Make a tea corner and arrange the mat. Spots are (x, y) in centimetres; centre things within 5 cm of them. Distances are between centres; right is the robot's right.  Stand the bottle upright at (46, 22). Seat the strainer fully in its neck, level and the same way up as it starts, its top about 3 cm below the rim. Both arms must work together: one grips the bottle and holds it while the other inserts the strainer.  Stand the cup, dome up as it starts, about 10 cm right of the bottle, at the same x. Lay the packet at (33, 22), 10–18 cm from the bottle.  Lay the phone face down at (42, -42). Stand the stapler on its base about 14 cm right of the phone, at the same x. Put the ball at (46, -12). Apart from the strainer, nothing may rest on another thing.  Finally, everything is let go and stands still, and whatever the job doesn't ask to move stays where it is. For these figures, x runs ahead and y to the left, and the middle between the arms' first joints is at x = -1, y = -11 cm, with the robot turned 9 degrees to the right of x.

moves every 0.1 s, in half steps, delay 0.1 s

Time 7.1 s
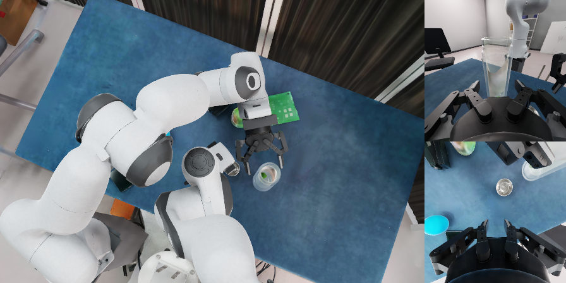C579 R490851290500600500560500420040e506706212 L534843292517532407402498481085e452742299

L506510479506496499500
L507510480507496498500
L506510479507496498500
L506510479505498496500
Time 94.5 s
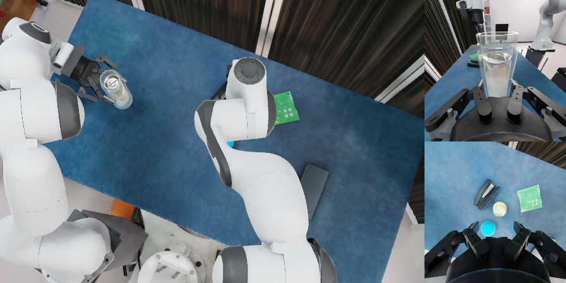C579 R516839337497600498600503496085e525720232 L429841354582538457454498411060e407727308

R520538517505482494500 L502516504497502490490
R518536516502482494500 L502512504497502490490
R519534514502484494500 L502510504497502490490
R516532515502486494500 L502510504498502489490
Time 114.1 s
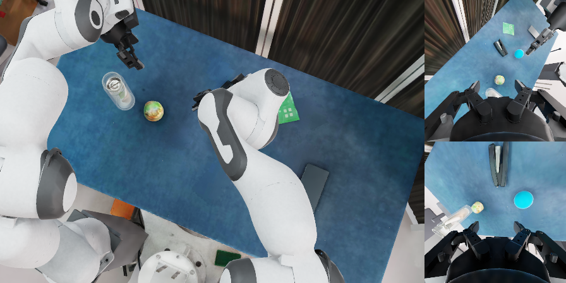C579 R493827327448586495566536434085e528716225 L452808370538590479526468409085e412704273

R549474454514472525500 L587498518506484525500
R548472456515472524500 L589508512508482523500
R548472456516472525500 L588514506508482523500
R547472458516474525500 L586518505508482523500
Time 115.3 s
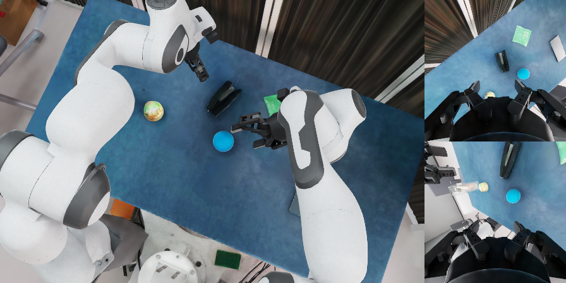C579 R518815312425566491565570471085e540715215 L488823363516598488552482417085e428708275

R547472478523480530500 L535578464514484515500
R547472480523480532500 L534578461514484515500
R547474480523480532500 L536576462514484515500
R545476484523482532500 L535570464515484514500
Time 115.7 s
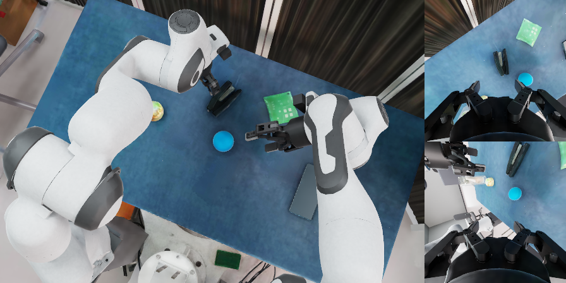C579 R526810307419558490559579484085e544716213 L493835356509599491559488420085e433711276

R534484491518486526500 L526550475513488510500
R528486493516488525500 L523542480513490510500
R521488496515490524500 L518534486512490507500
R518488496514490521500 L517530488512492507500
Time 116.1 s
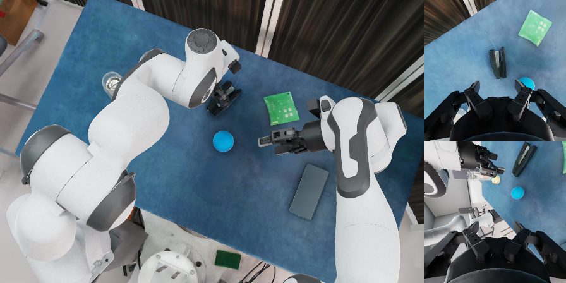C579 R532807305415552490552585494085e549718212 L497844352504600494564492423085e439713276

R518488496513492520500 L517528488512492504500
R517490498511492518500 L516524489512494504500
R514492498510494517500 L514518491512494504500
R512494501509494514500 L513514492512496504500
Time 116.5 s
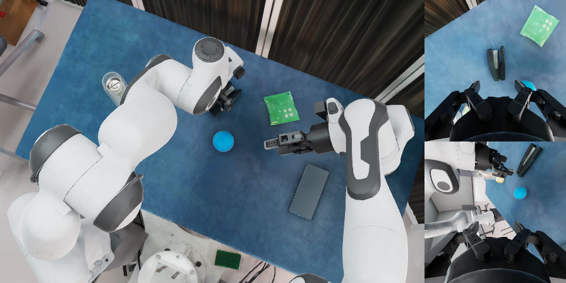C579 R534806304413548490548588499085e551719212 L498848350502600495566495425085e441715276

R510494500508494513500 L512512494510496503500
R510494500508494513500 L512512494510496503500
R510494497508494513500 L511512496510496503500
R508498499506496512500 L511508498512498501500
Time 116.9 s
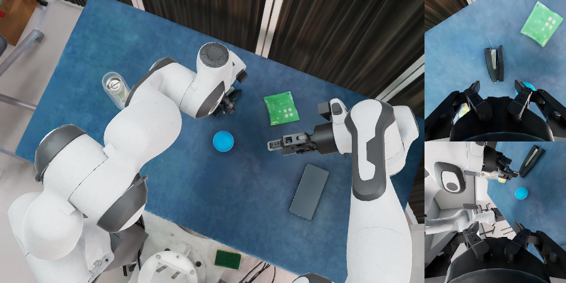C579 R536805303412546490546589502085e552720212 L499850348500600495567496426085e443716276

R504500501504496511500 L509504502512498501500
R502500501503498510500 L508498503510498500500
R500500503503498510500 L505496504510498500500
R500500503503498510500 L505494504510498500500
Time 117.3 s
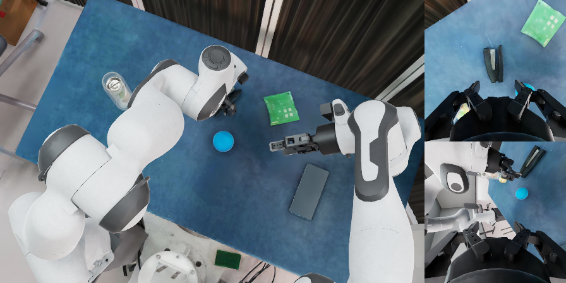C579 R536804303411545490545589503085e553721212 L500851348500600496568497426085e444716276

R500502503503498510500 L505494504510500500500
R500502503502498507500 L504496501507500500500
L502496497
L498496496
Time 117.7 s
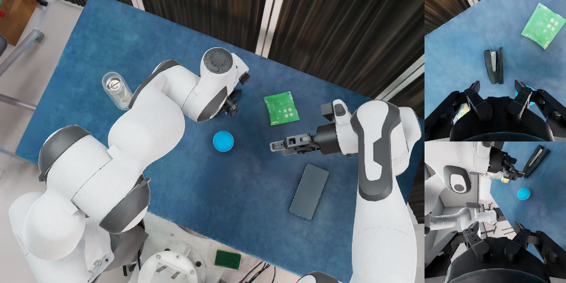C579 R537805303410542490541591505085e555722212 L501851349500600500568500426085e444716276

L496496499
L496496499
L496494499
L497494498
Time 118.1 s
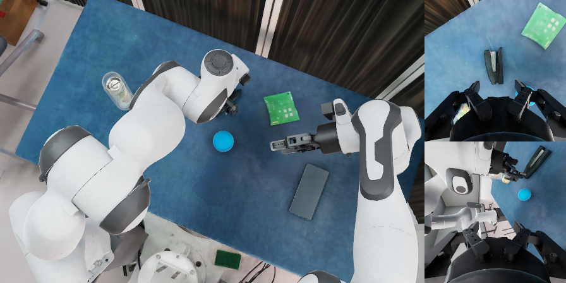C579 R536804304409541489541591505085e556723213 L501851349500600500568500427085e444716276

L500496497
hold
hold
hold
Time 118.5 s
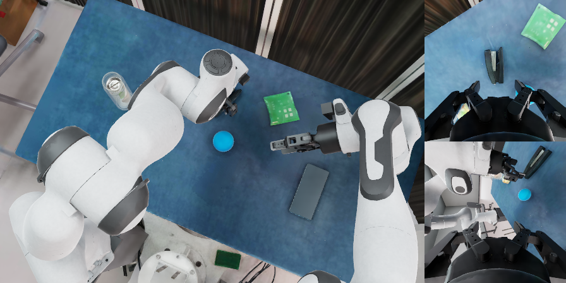C579 R536804304409541489541591505085e555723212 L500851349500600500568500427085e444716275

hold
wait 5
R501502496
R501502496
R500504497
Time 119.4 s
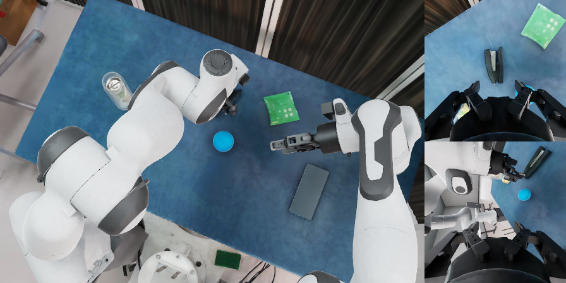C579 R536804304410542489541591505085e555722212 L500851348500600500568500427085e444716275

R501504498
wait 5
L499524502
L499542502
L500546503
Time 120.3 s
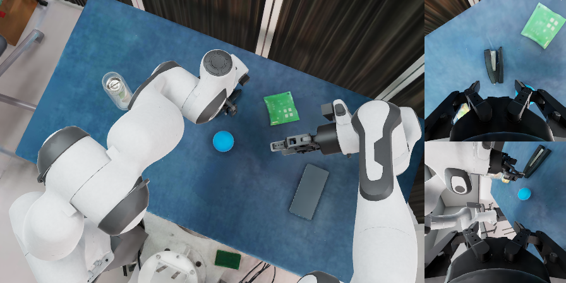C579 R536804303410542489541591505085e555722212 L500852348499600500568500427085e444716276

L504552505
L507550508
L510546510
L512534511500500493500
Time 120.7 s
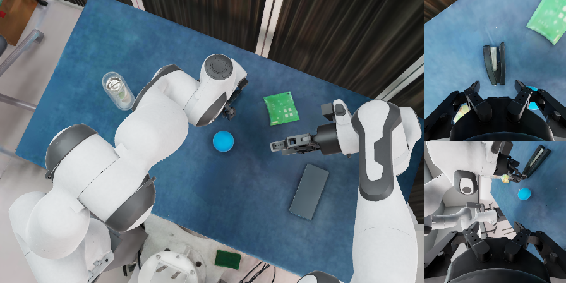C579 R536804303410542489541591505085e555722212 L499858347497600500568502426085e447719277

L513528512500500493500
L514524511500498493500
L516524512500498493500
L516524512502500494500
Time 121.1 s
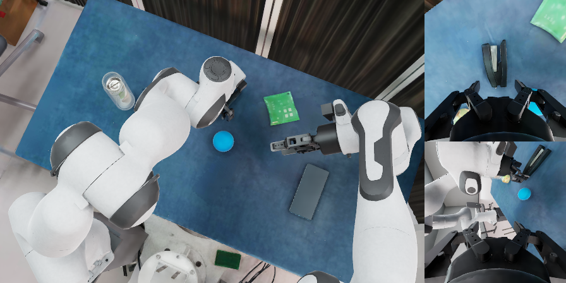C579 R536804303410542489541591505085e555722212 L498861347498600500568501427085e448720279

L516524512
L516526512
L516520512
L516516512499498494500
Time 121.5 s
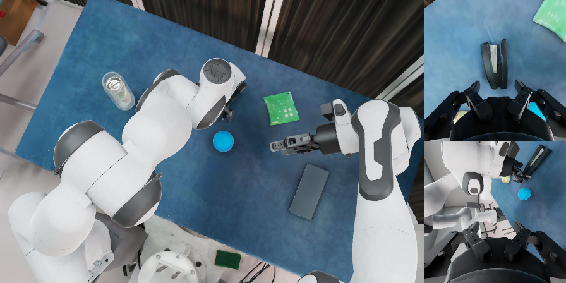C579 R536804303410542489541591505085e555722212 L498864347497600500567502426085e449722279

L516510512499498494500
L516508512500498493500
L516508512500500493500
L514508511499500494500
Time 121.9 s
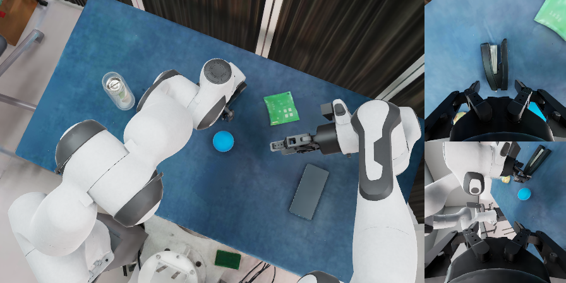C579 R536805303410542489541591505085e555722212 L499864348498600500568501427085e450722280

L513508510
L510506507
L505504504
hold
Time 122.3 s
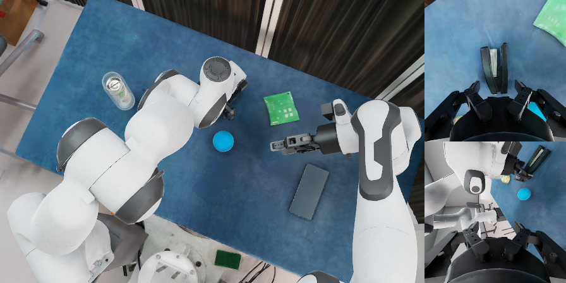C579 R536805303410542489541591505085e555722212 L500865349500600500568500427085e450723281

hold
hold
hold
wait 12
L498498499500500500460
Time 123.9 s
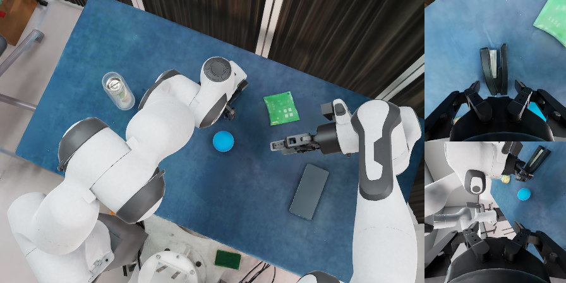C579 R536805303410542490542591505085e555722212 L500866349500600500568500426085e450723281

L498498499500500500460
L498498499500500500460
L498498499500500500460
L498498499500500500460
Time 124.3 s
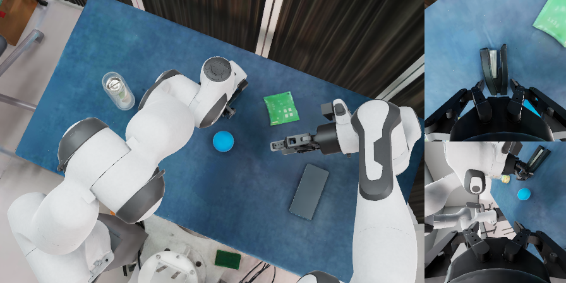C579 R536805303410542489542591505085e555722212 L501865349500600500568500426055e450723281

L498500499500500500460
L497502498500500500460
L497502498500500500460
L497500498500500500460
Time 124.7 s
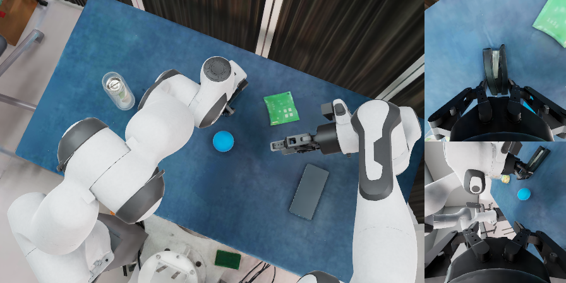C579 R536805303410542489542591505085e555722212 L500865349500600500568500427049e450723281

L497502498
L497502498
L498502499
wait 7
L501464498
L501426498500502500490
L504404491501516496490
L508390483501532496490
